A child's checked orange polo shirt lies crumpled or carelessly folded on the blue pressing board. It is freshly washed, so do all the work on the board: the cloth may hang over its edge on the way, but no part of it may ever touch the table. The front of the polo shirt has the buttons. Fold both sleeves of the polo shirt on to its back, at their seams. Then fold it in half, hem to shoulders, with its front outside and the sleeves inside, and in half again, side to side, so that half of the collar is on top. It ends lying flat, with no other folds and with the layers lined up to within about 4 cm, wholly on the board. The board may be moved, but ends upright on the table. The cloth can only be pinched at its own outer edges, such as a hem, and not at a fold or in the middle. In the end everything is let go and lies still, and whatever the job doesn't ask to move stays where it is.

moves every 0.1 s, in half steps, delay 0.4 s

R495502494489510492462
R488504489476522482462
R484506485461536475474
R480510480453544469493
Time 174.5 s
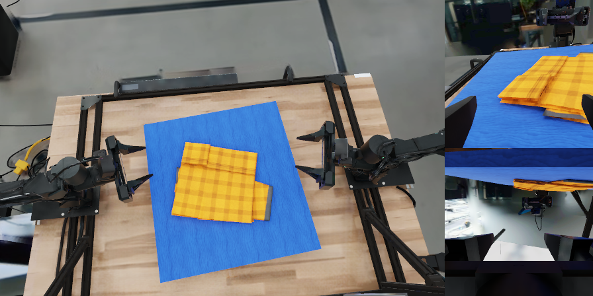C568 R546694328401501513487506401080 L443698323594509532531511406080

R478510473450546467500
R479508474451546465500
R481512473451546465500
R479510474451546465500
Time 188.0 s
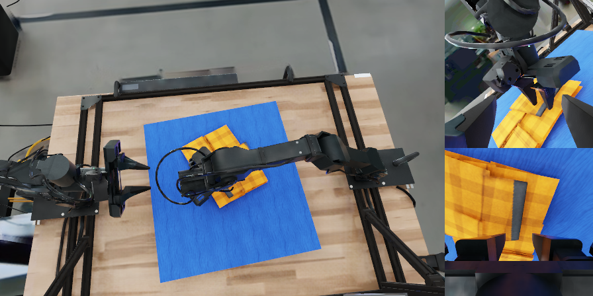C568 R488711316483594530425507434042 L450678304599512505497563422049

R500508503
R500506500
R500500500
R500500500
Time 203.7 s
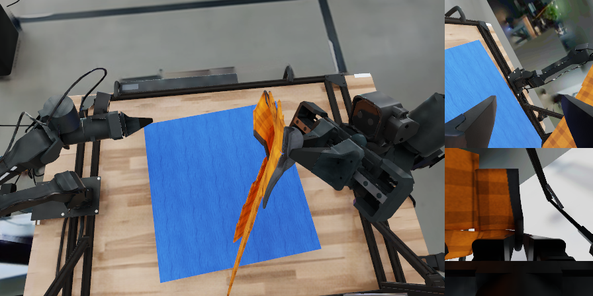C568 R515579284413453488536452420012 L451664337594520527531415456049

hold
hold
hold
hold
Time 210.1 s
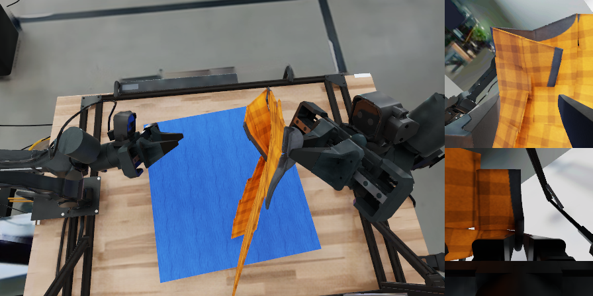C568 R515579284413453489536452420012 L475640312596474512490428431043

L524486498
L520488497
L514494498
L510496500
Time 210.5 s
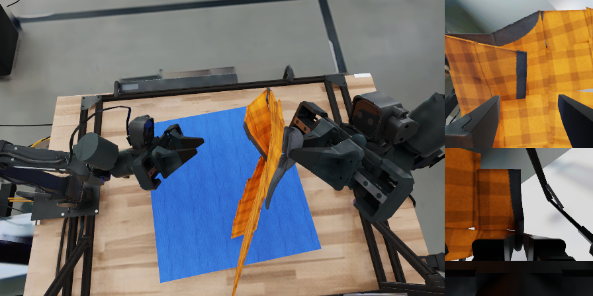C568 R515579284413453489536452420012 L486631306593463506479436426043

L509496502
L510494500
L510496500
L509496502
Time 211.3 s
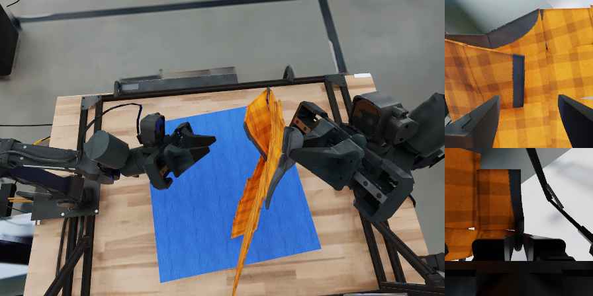C568 R515579284413453489536452420012 L491629306592462506479436427043

hold
hold
hold
hold
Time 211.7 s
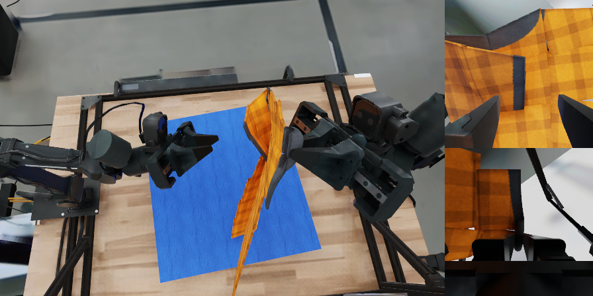C568 R515579284413453489536452420012 L493628306592462506479436426043

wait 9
L513502500
L529502502503502500500
L534496501
L529488502
L529486502
L528486503
L529486502
L529488502
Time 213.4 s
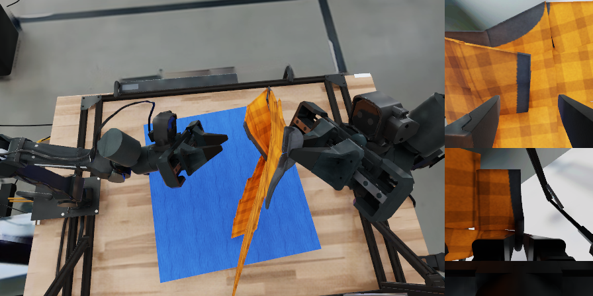C568 R515579284413453489536452420012 L498628306592462505478436426043

L519492502
L514496501500500500494
L512494501500500500494
L508496499
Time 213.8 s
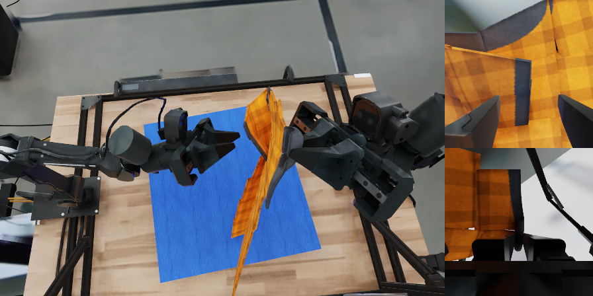C568 R515579284413453489536452420012 L503626306592462505478436426043

L508496499500500500489
L510496500500500500490
L509496502500500500494
L509498502500500500491
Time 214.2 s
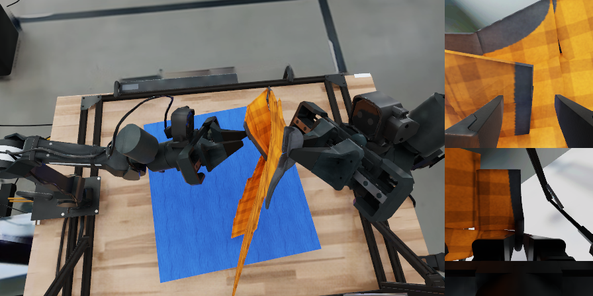C568 R515579284413453489536452420012 L507624306592462505478436426038

L509496502501500498491
L507496500500500500494
L504498501
L503496502
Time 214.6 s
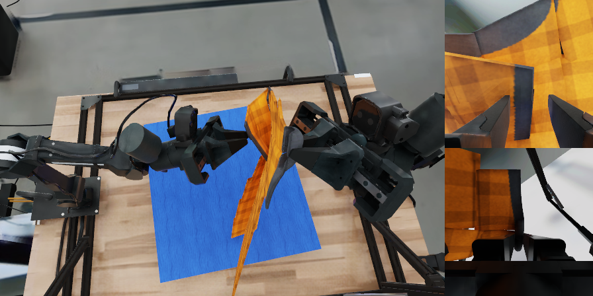C568 R515579284413453489536452420012 L508624306592462505478436426027

L503498500500500500480
L502498501500500500480
L502500501500500500489
L502500501500500500489
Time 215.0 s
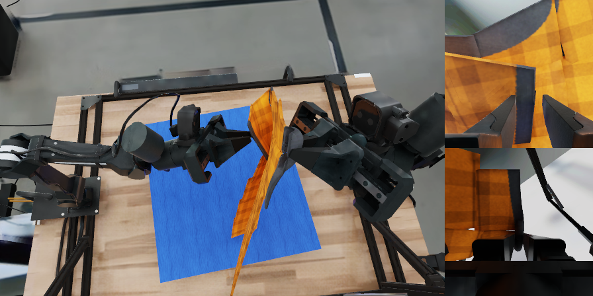C568 R515579284413453489536452420012 L509623307592462505478436426019

L500500500500500500489
hold
hold
hold
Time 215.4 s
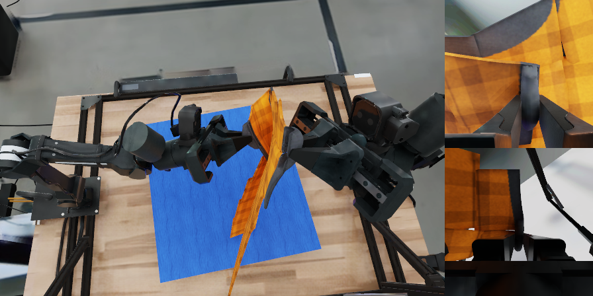C568 R515579284413453489536452420012 L510623307593462505478436426012

hold
R505500494502498501490 L490498493504502501490
R511500486504496501490 L482494484506504502490
R510504480507496500490 L480494480508504503490
R511502483506498502490 L482494481508504503490
R511502483506498502490 L481496483508504503490
R512502481506496502490 L481496483508504503490
R512502481506496502490 L479494479509504502490
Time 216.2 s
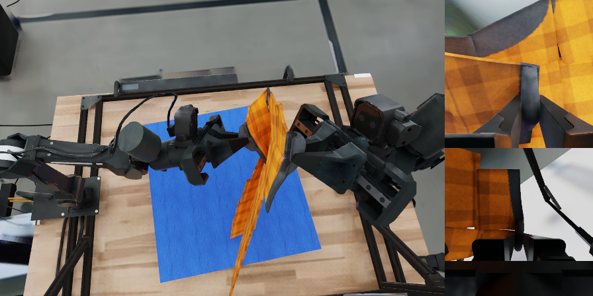C568 R516580282413453486538453420012 L508622305593463503477438425012

R513502480507496500490 L480496477508504503490
R512502481507498500490 L480496480509504504490
R512502481506498502490 L479496481509504504490
R508500489 L485498486506504502490
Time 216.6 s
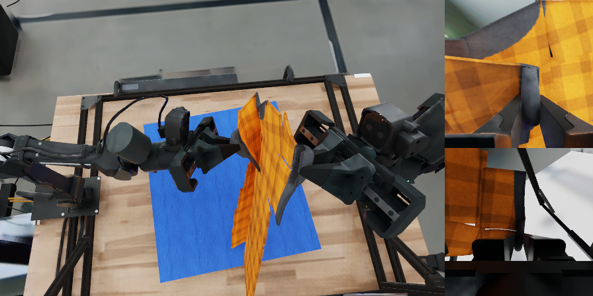C568 R518580278414453482540458419012 L503621301594465497476442422012

R507502490504498501490 L485496486504504501490
R511502488506498502490 L482496484506504502490
R512504484506498502490 L479494481509504502490
R511508483507498500490 L479494479509504502490
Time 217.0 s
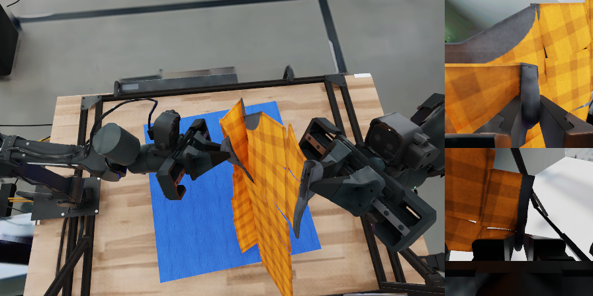C568 R520581274415453478542462418012 L499620297594467493475446420012

R512504484506496502490 L479494479509504502490
R512504484506496502490 L479496479508504503490
R511504486504496501490 L481494483508502503490
R511504488504498501490 L482494481509504502490
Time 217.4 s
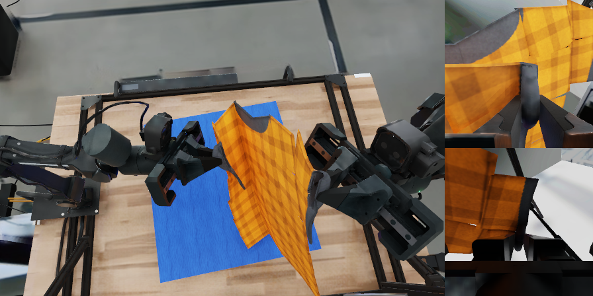C568 R522582272415453475544465417012 L496619294594468489473449418012

R513504487506498502490 L480494480507504500490
R512506484506498502490 L477492480507504500490
R512508484506498502490 L477494480509504502490
R513506487506498502490 L479494481509504502490
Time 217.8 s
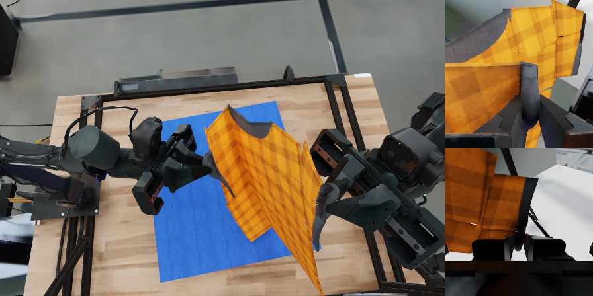C568 R524582268417453471546469417012 L491618289594471484472454416012

R513506487506498502490 L479494479507504500490
R511504488506498502490 L481492483507504500490
R510506487504498501490 L481496483507504500490
R513506490504496501490 L479496481507504500490
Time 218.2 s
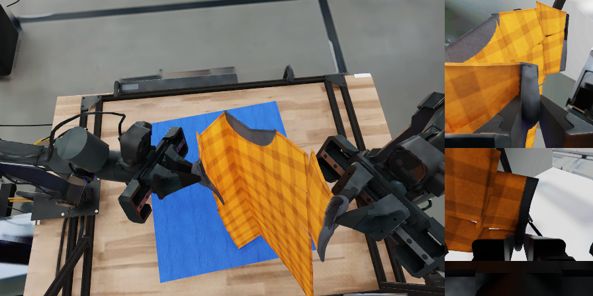C568 R527583266418453468548473417012 L487617286594472480470458414012

R514508488506496502490 L479494479507504500490
R514506488505498504490 L479496481509504502490
R514506488505498504490 L477492480509504502490
R513508487506498502490 L477492480507504500490
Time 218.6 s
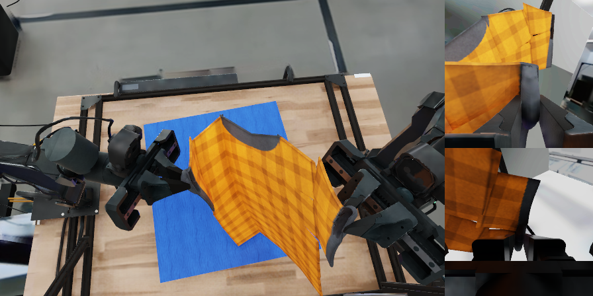C568 R529585263419453465550476417012 L483615282593474476467463413012

R510508490506498502490 L479494481507504500490
R511508488506498502490 L481496483507504500490
R513508490503498502490 L480494480508504499490
R514508491503496502490 L479494479508504499490
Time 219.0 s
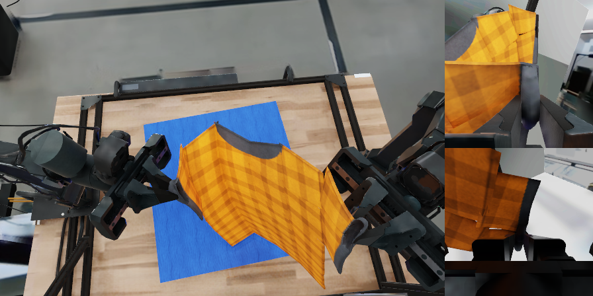C568 R532586261420453462552480417012 L479614278593476471464468412012

R513508493505498504490 L477492480508504499490
R512508491506498502490 L477494480507504500490
R513510490506498502490 L479494479507504500490
R512510491 L481494483506502499490
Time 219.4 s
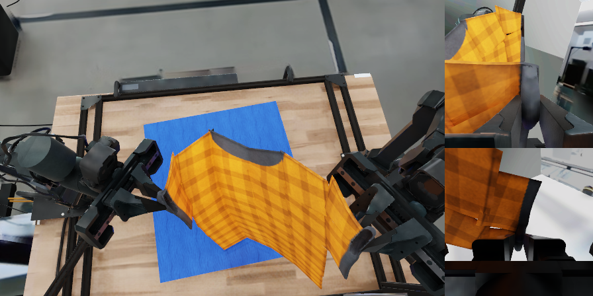C568 R534587258422453459554484417012 L475614274592478467461472412012

R512510491503498502490 L482496484507502498490
R512512491506498502490 L479494481507504498490
R512512491506496502490 L480496477508504499490
R513510493 L480494480507504500490
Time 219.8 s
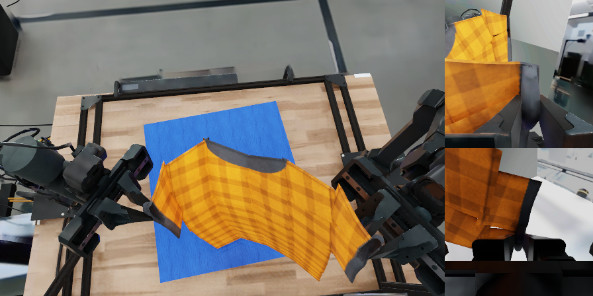C568 R537589257423454456555488418012 L470613269591480463459477412012

R513510493503498502490 L477496480507504500490
R513512493505498504490 L479496479508504499490
R510510493505498504490 L482496481508504499490
R510510493503498502490 L482494481507504498490
